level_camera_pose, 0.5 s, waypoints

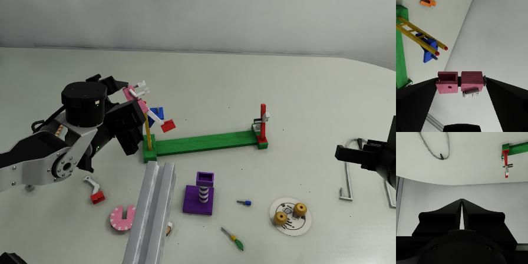R 318 441 356, 18 58 80, -98 1 22, 0. L -142 456 498, 26 33 91, -38 -83 41, 70. Camera 708, 0 75 67, 100 0 0
R580610339518558580402501522000 L465614374526533591462417541070

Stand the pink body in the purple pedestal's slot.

L488617353554504584495400508029
